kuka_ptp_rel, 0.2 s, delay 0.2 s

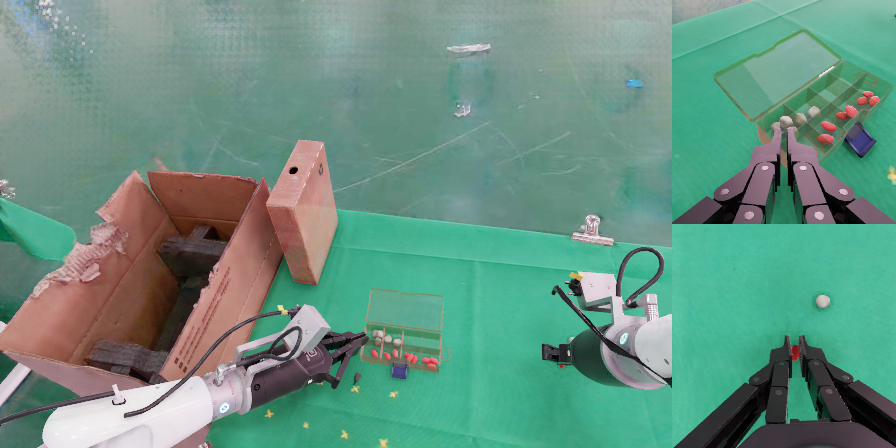R joints 84 -69 -79 57 -126 -57 128, 561 -189 34, 37 3 -93, 5 -100 -2, 8. L joints -46 64 20 -34 64 45 21, 533 141 40, 64 -57 -52, -66 -75 0, 4. Camera 227 28 725, 62 24 -75, 22 -97 -12

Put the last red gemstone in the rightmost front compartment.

R: PTP_REL {A1 0.08, A2 -0.14, A3 -0.13, A4 1.49, A5 -0.68, A6 -0.93, A7 1.51}
R: GRIP(0.0)
L: GRIP(3.3)
